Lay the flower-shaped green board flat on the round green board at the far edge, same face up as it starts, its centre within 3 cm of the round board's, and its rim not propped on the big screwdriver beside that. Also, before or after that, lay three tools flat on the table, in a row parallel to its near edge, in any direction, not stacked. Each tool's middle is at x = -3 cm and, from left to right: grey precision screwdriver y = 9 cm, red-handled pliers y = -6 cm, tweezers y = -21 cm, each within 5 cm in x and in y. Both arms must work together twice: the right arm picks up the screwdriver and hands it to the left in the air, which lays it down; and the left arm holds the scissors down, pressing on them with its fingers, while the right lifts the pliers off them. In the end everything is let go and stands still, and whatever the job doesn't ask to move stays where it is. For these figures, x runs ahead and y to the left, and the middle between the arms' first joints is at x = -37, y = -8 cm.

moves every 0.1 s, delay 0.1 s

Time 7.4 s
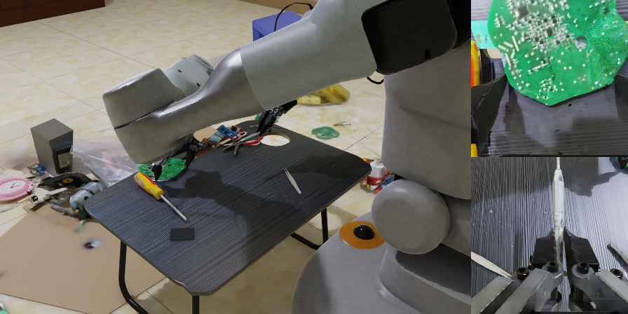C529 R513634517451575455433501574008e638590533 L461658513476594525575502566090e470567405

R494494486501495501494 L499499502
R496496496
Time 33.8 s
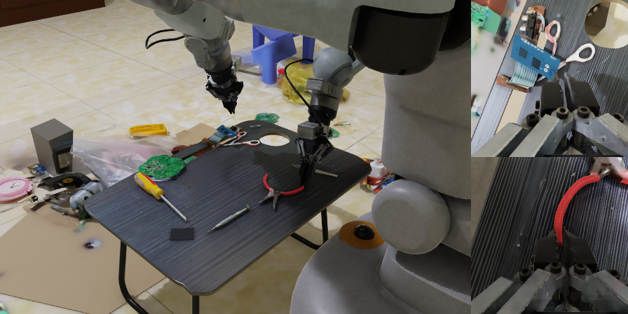C529 R540658494474580446415508552007e631544557 L500633548516588544592502462005e471524437

R501489502500500500513
R502482504501500500505
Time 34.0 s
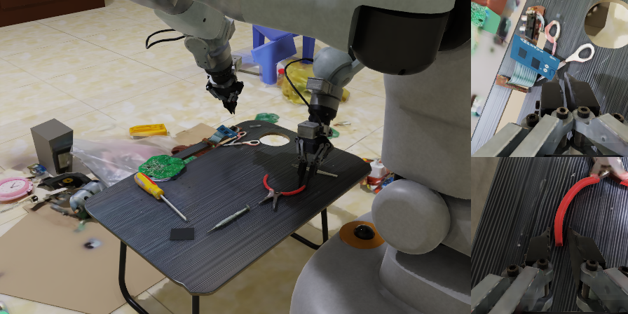C529 R541657495475580446415508552019e632543557 L500633548516588544592502462005e471524437

R506470511
R510462515
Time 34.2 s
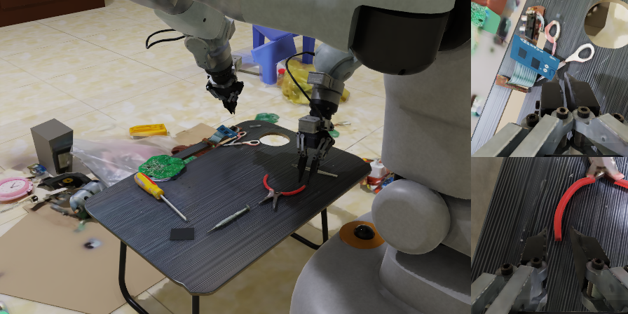C529 R542652496475580446415508552019e636540557 L500633548516588544592502462005e471524437

R509463518e531487496
R507467515e528491495
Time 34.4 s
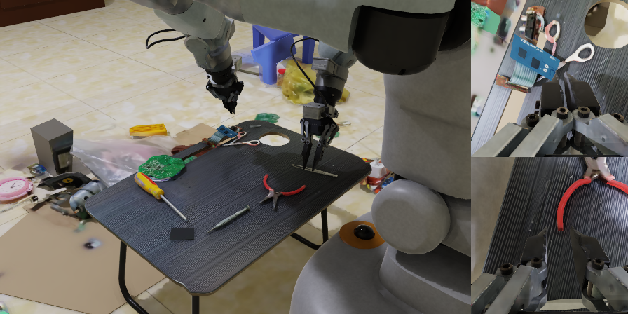C529 R544644501475581446415508552019e641538556 L500633548516588544592502462005e471524437

R505476510
R504483507
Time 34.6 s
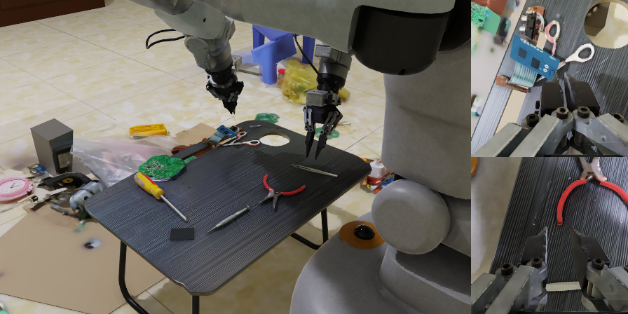C529 R546639503474580446415508552019e645536555 L500633548516588544592502462005e471524437

R502491502
R500496500
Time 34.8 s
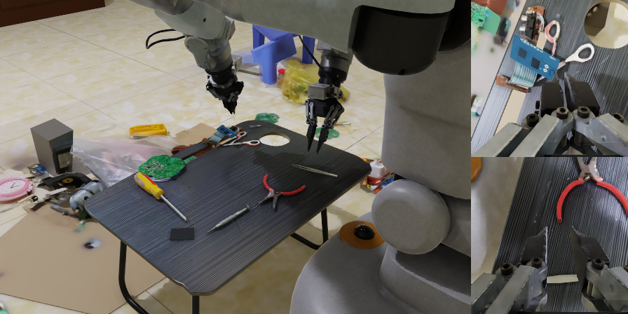C529 R546637504474580446415507552020e646535555 L500633548516588544592502462005e471524437

R500499498
R500499498
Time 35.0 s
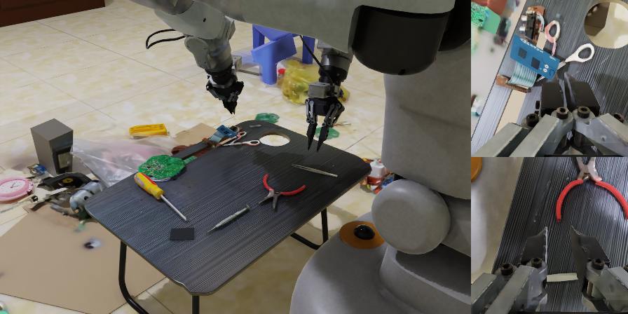C529 R546637504474580446415507552019e647535555 L500633548516588544592502462005e471524437

R500499498
hold
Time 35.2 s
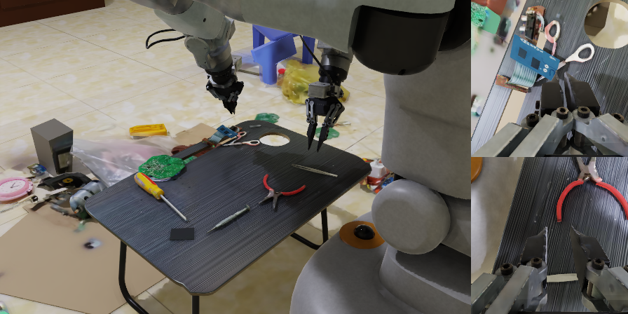C529 R546637504474580446415507552019e647535555 L500633548516588544592502462005e471524437

hold
hold
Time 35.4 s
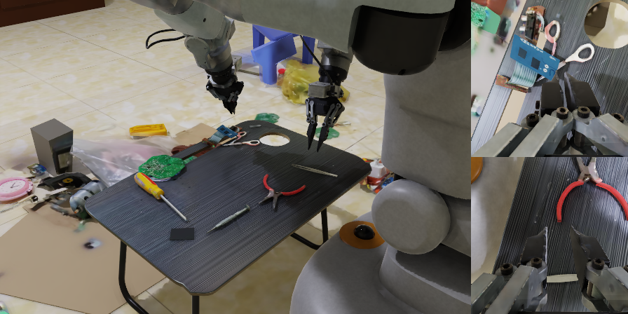C529 R546637504474580446415507552020e647535555 L500633548516588544592502462005e471524437

hold
hold
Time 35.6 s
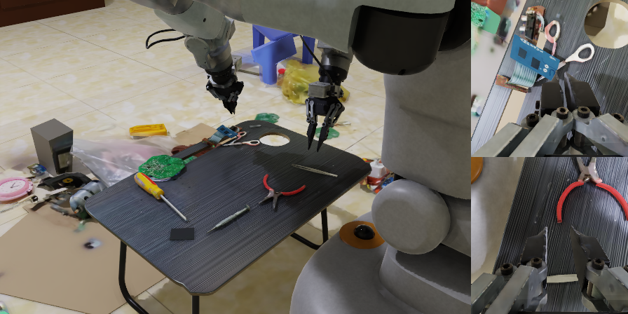C529 R546637504474580446415507552020e647535555 L500633548516588544592502462005e471524437

hold
hold
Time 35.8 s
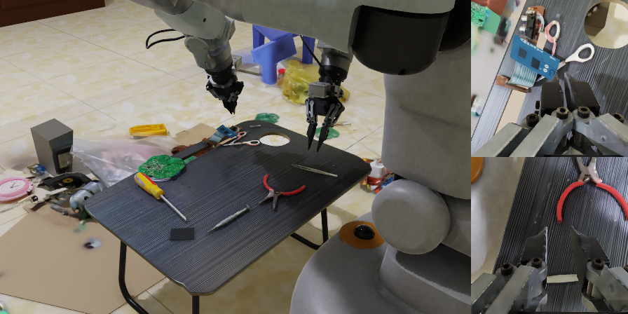C529 R546637504474580446415507552020e647535555 L500633548516588544592502462005e471524437

hold
hold
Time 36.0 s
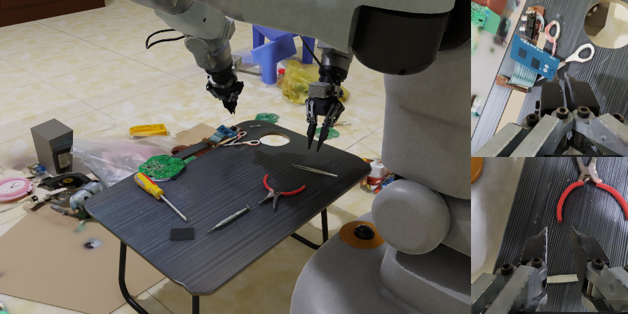C529 R546637504474580446415507552020e647535555 L500633548516588544592502462005e471524437

done
